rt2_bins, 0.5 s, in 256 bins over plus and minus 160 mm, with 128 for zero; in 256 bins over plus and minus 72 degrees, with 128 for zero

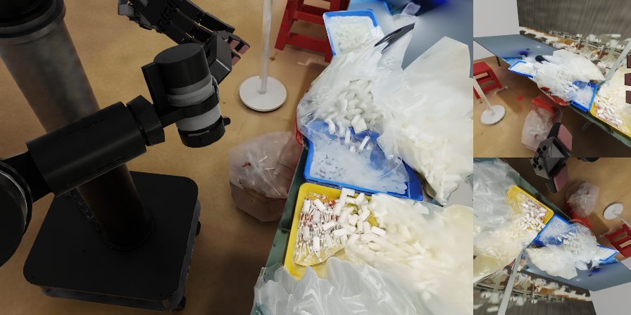R 480 -39 486, -29 20 -93, 56 83 1, 117, tips -37 84 167, 69 211 227, 66 238 202, 65 258 170. L 319 238 474, 13 -37 -92, -99 4 -16, 117, tips -34 -91 164, 54 -218 212, 49 -244 186, 48 -262 153. Base. Camera 568 -642 1154, -7 57 -82, 99 13 0

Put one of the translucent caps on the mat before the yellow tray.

0 128 128 128 128 128 128 0 128 128 128 128 128 128 128 128 128 128 128 128 128 128 128 128 128 128 10 128 128 128 128 128 128 128 128 128 128 128 128 148 126 129
